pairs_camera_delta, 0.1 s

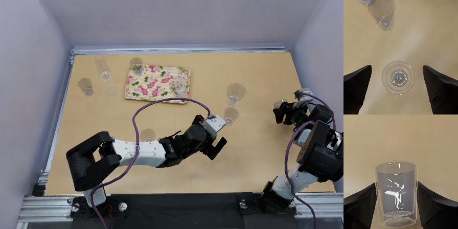R 462 -26 1043, -18 -64 75, 98 -17 9, 58. L 153 84 937, 71 -29 64, 63 67 -39, 83. Camera 972, -1 -49 -87

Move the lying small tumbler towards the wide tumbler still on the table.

R: position x=+0 y=+2 z=+7 rotation rx=+0.4 ry=+0.2 rz=+0.4 grip=-6 | L: position x=+2 y=+3 z=+7 rotation rx=+0.0 ry=+0.1 rz=+0.1 grip=+1
